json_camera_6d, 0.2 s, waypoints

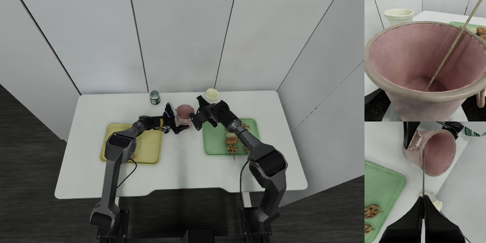R 96 -45 1011, -18 -3 98, -51 -85 -12, 1. L 5 -11 1154, 84 -8 53, 37 80 -47, 90. Camera 1034, 2 -50 -86
{"right": {"position": [0.096, -0.045, 1.011], "rotation": [-0.842, 0.521, -0.141, -0.509, -0.853, -0.118], "gripper": 0.001}, "left": {"position": [0.005, -0.011, 1.154], "rotation": [0.389, -0.594, -0.704, 0.368, 0.801, -0.473], "gripper": 0.090}}

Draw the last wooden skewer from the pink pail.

{"right": {"position": [0.117, -0.053, 0.977], "rotation": [-0.839, 0.526, -0.144, -0.513, -0.850, -0.114], "gripper": 0.000}, "left": {"position": [0.005, -0.010, 1.153], "rotation": [0.398, -0.590, -0.702, 0.369, 0.804, -0.466], "gripper": 0.049}}
